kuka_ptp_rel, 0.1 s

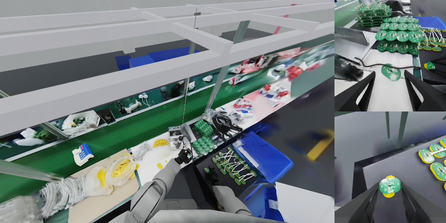R joints 1 -10 7 29 -12 18 10, 384 -319 -107, 71 7 -70, 6 -100 -3, 51. L joints 17 -5 -40 -25 -3 -18 11, 507 -141 12, 55 -65 -53, -78 -62 -5, 70. Torso joints -30. Base. Camera 157 60 1028, 65 0 -76, -1 -100 0

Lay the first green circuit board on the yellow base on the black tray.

R: PTP_REL {A1 -0.55, A2 0.15, A3 0.04, A4 -1.27, A5 0.03, A6 0.32, A7 0.07}
R: GRIP(47.5)
L: PTP_REL {A1 0.67, A2 0.20, A3 -1.80, A4 0.54, A5 1.25, A6 -0.32, A7 -0.18}
L: GRIP(64.3)
